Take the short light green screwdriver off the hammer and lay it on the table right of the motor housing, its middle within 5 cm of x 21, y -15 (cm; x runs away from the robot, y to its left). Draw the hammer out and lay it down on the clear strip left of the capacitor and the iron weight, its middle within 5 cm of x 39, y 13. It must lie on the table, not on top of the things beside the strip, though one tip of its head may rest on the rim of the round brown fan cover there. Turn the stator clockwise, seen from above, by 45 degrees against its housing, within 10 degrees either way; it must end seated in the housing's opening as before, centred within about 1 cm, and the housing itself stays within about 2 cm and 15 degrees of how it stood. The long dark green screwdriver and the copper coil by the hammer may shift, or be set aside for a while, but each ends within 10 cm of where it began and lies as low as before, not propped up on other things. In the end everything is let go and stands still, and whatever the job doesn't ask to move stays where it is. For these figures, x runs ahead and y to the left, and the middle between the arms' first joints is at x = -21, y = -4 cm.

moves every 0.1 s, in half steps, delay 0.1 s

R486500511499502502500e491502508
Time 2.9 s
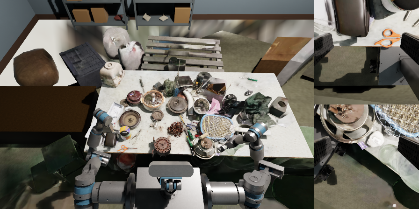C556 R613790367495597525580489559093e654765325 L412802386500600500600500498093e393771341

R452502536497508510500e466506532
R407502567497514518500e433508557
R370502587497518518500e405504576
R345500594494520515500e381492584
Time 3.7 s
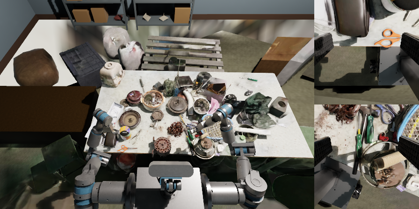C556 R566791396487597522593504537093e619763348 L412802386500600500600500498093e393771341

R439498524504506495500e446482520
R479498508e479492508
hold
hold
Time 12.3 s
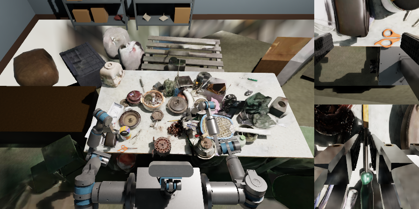C556 R552834442473594522487474596014e600763350 L412802386500600500600500498093e393771341

R500462492
R513450477499516502500
R524444459497532503500
R528442454498534501500e502534471
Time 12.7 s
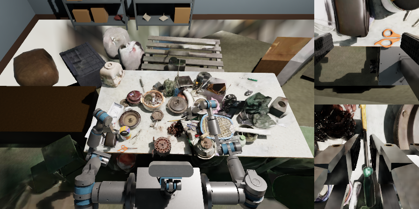C556 R553824439474593524496474597014e601765349 L412802386500600500600500498093e393771341

R531442453498534501500e497528474
R531442451498534501500
R531444453498534501500
R528440454499536502500
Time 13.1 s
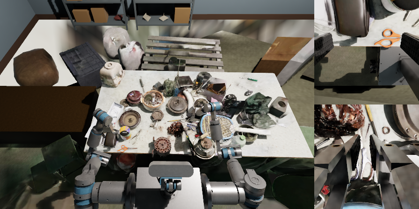C556 R559811429479594528523476595014e602770344 L412802386500600500600500498093e393771341

R531444453499536502500
R516468473500518500500
R504494495
hold
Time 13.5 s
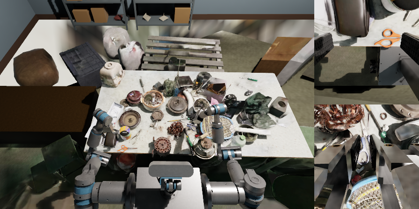C556 R564802422484594531541477588014e602771343 L412802386500600500600500498093e393771341

hold
R499504496498504499500e497502497
R497518489498512499500e489510488
R492534477496524499500e481522478
R490546464494534500500e472530467
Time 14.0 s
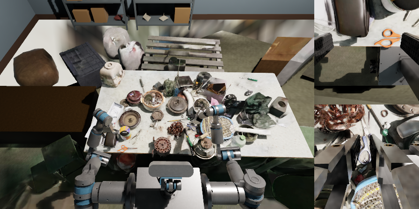C556 R564805420487594531547478585014e600773341 L412802386500600500600500498093e393771341

R488550457496538501500e466534459
R487550450496542499500e464536452
R485548445498546501500e461534449
R484542447499546502500e463532448
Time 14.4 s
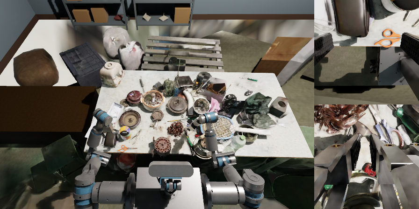C556 R562815411496595531572481567014e593780333 L412802386500600500600500498093e393771341

R486534450499540502500e466526452
R488524457501534504500e471520458
R491518468501528502500e479516467
R494512479500516500500e485508479
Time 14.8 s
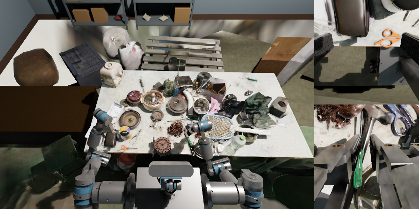C556 R559821401504595531589483543014e587785323 L412802386500600500600500498093e393771341

R498504491e496504493
hold
hold
hold
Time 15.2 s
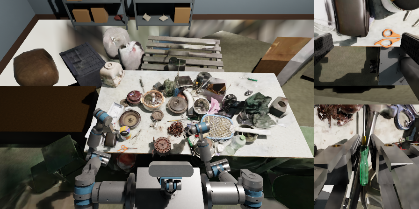C556 R559822399505595531590482539014e585786321 L412802386500600500600500498093e393771341

hold
R503506490496502499512
R508512479495504496512
R511514476493504494508
R509514476492504493500
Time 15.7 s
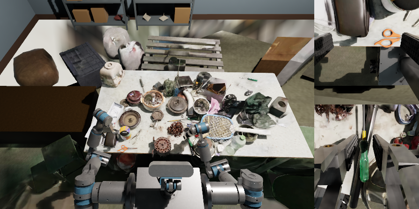C556 R560824397507596529591482537024e585786321 L412802386500600500600500498093e393771341

R509512478492506493500
R505508483495504494500e510498509
R504512495e517502505
R503518503
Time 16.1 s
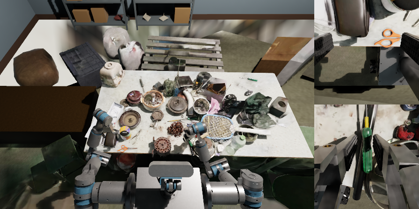C556 R561826392512596524591480536025e585786321 L412802386500600500600500498093e393771341

R503520505
R503520503
R503514503
R501508502
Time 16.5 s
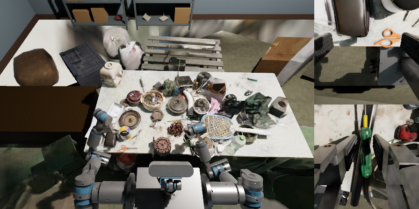C556 R562830393512596524591479536025e587787320 L412802386500600500600500498093e393771341

R500504500
Re508498507
R500500500500500500475e508498507
R502500501500500500475
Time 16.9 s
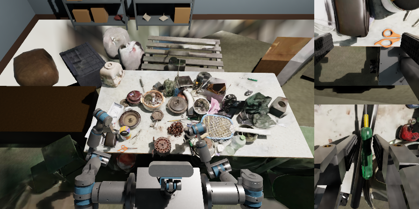C556 R562831393512596524591480535020e588787320 L412802386500600500600500498093e393771341

R500502500498500499485
R500500500500500500485
R500500500500500500485
R500496500
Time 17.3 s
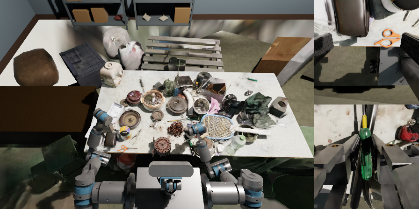C556 R562831393512596524591480536016e588787321 L412802386500600500600500498093e393771341

R500490500500504500490
R500482500500506500490
R500476500500506500490
R510450472
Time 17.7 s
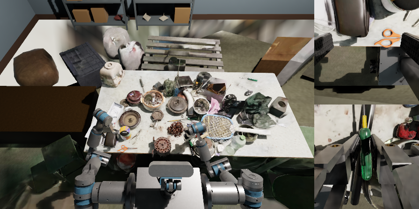C556 R562828393513596523592479533016e587786322 L412802386500600500600500498093e393771341

R523426442
R517454463
R504492493
hold
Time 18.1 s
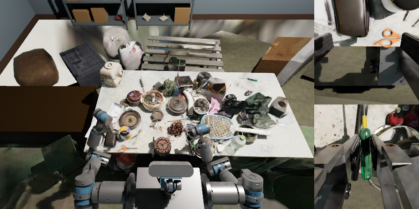C556 R564818386513596523592480532016e587785323 L412802386500600500600500498093e393771341

hold
R490500499499498502490
R480502498499496504490
R476502497497496503490
R474502497497496503490
R474502497
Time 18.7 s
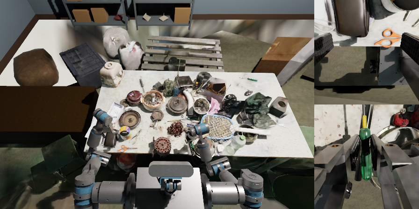C556 R561819385511597522592482534016e586785323 L412802386500600500600500498093e393771341

R476504497499496504490
R476504497499494504490e503498505
R476506497497496503490e505498506
R476510497496494505490
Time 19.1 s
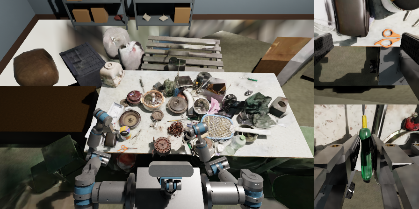C556 R555819385508597521591485538016e584785323 L412802386500600500600500498093e393771341

R476512497498492506490
R478512496498492508490
R480514496496492507490
R482516499496490507490
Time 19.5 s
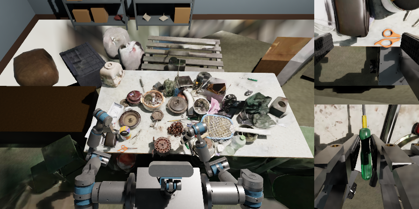C556 R551822384502598520590489543016e585785323 L412802386500600500600500498093e393771341

R482518499498490508490e517506499
R482518497498492508490e520506497
R482518497496492507490
R482518497496492507490
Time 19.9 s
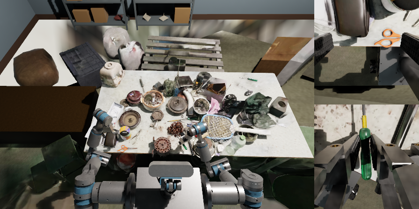C556 R546825384495598517587496549016e587786322 L412802386500600500600500498093e393771341

R482518497498492508490
R482518497498492508490
R484518497496492507490
R488518499496494505490
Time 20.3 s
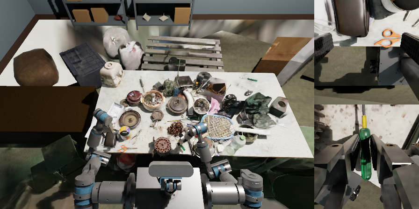C556 R543829383489598515584502555016e587787320 L412802386500600500600500498093e393771341

R492518498
R496518499
R498520499e516506496
R500512500e515504500
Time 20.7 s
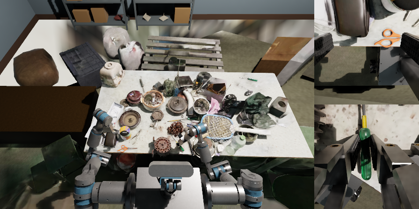C556 R541833383486598513583504556016e588788319 L412802386500600500600500498093e393771341

hold
R500500500500498500514
R500500500500498500514
R502500501500500500512
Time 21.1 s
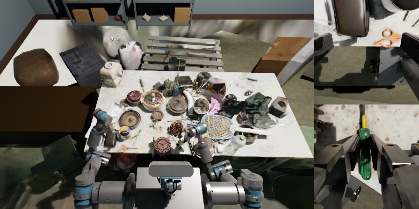C556 R541834383486598513582504557020e590788319 L412802386500600500600500498093e393771341

hold
hold
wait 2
R500482500
R500464500
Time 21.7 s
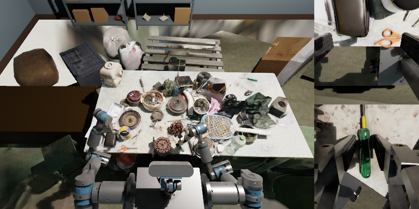C556 R542834383487598513582504557027e590788319 L412802386500600500600500498093e393771341

R519450514513510500505
R536444527523522499505
R524468517515514498500
R507492504
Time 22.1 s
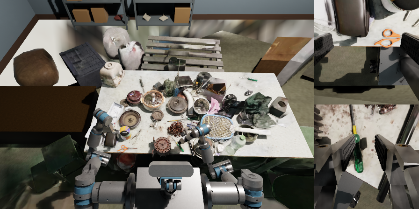C556 R545824386488596524587498549030e590788320 L412802386500600500600500498093e393771341

hold
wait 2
R520510518511514499500e511512483
R562524552535540494500e535534437
R588518561552552492500e553546405
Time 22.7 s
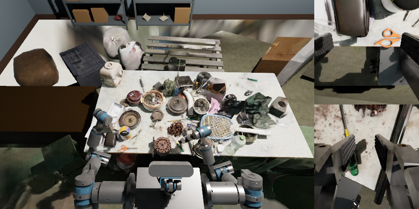C556 R549824390492594533592494539031e592790316 L412802386500600500600500498093e393771341

R567498543545536497500e545532419
R528500512517512499500e520514462
R506500502
hold
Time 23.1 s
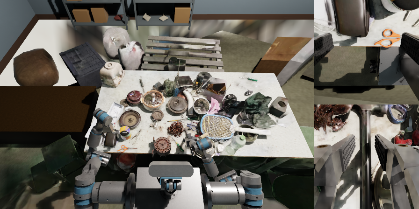C556 R560825397504584554597485517031e600795303 L412802386500600500600500498093e393771341

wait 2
R506510500500502506500
R512520501499502512500
R512518501499500510500
R506516500
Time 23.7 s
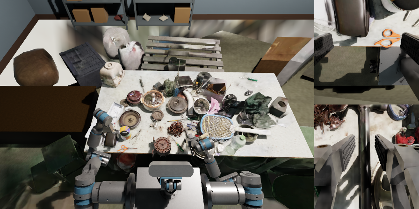C556 R562828397500584554598490516031e602796301 L412802386500600500600500498093e393771341

R502520499
R500522500
R500520500
R500514500
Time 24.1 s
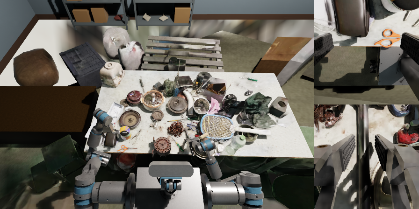C556 R562831398499584554598491516031e604797298 L412802386500600500600500498093e393771341

R500508500
R500504500500500500469
R500502500500500500469
R502500501500500500481
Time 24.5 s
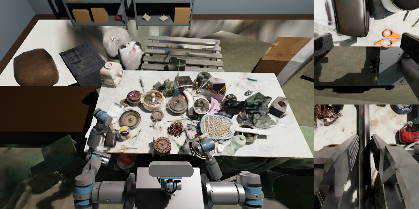C556 R562833397499584554598491516019e605797297 L412802386500600500600500498093e393771341

R500500500500500500483
R500500500500500500483
R501500498500500500483
R500496500501500490490
R498490499502500480490
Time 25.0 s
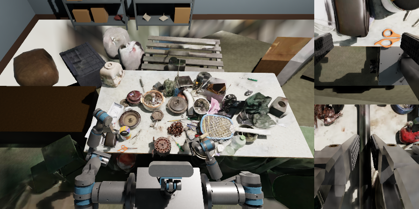C556 R562833398500584554598490516018e604797297 L412802386500600500600500498093e393771341

R498488499502502478490
R498486499504504478490
R502488499504510487490
R506494495501516496490
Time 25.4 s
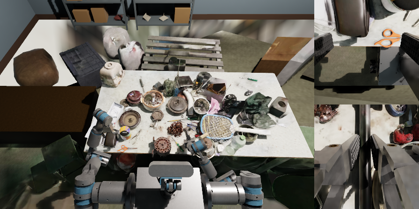C556 R563832396516582555596474512018e598796302 L412802386500600500600500498093e393771341

R508496494500518500490
R510494495500520500490
R507488496500516500490
R505482497500512500490
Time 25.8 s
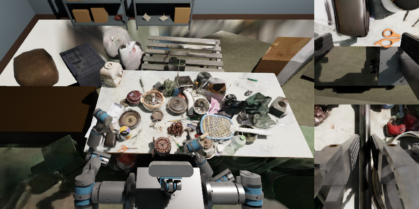C556 R565831395523582552596473500018e593795303 L412802386500600500600500498093e393771341

R502466501501508502490
R501452502
R499440504500500506490
R499436504501498511490
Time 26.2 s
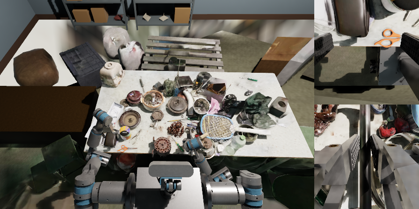C556 R565823395524583551597475495018e589793307 L412802386500600500600500498093e393771341

R473428515502498513490
R445428523502498513490
R433422528504498516490
R436424527504498516490e468458566
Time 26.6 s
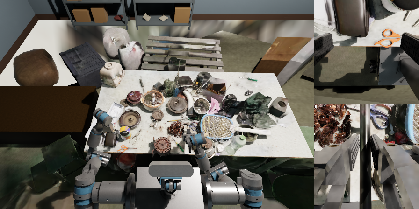C556 R558808398515584552599485496018e583788315 L412802386500600500600500498093e393771341

R436424527504498514490e473452569
R435420529504498514490
R436422527502498515490
R436424527502498515490
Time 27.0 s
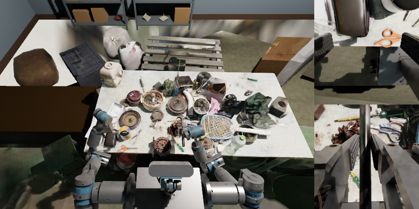C556 R545792404506584554600495497018e575778328 L412802386500600500600500498093e393771341

R436424527504498514490e480444555
R434420526504498514490e486440556
R464452516502498507490
R491488503
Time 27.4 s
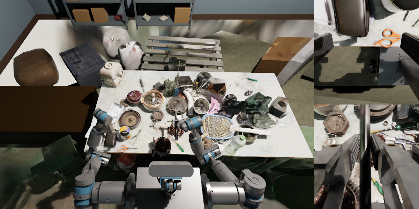C556 R532777410497583556600506497018e570768337 L412802386500600500600500498093e393771341

hold
hold
hold
R493500504502498501490e502502499
R471504514504496501490e500500500
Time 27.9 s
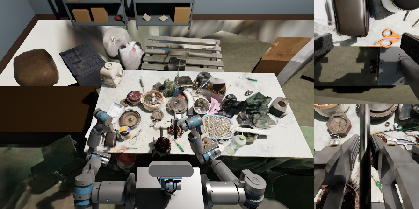C556 R531777410496583556600506498018e569766338 L412802386500600500600500498093e393771341

R442512527506492502490e497496503
R415522535506490502490e496494505
R391534537507488504490e494490507
R377544537507488506490e495490509
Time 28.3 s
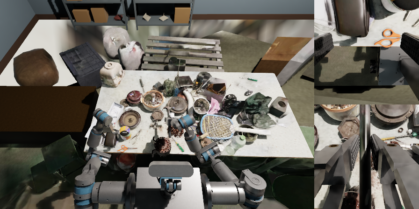C556 R517780416491580559600508503018e568765339 L412802386500600500600500498093e393771341

R375562534503490509490e493488508
R377574528501490511490e495488509
R388584526499494512490e495486511
R404586528497500516490e495486511
